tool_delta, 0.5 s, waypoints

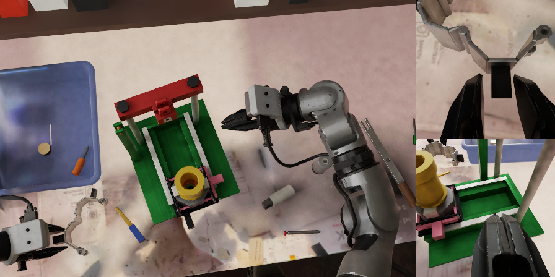R 35 778 249, -90 43 -8, -8 0 100, 2. L -273 882 57, 68 71 15, 22 0 -97, 27. Camera 899, 0 96 27, 100 0 0

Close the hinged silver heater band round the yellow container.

R500500500500500500499 L500501501500500500473
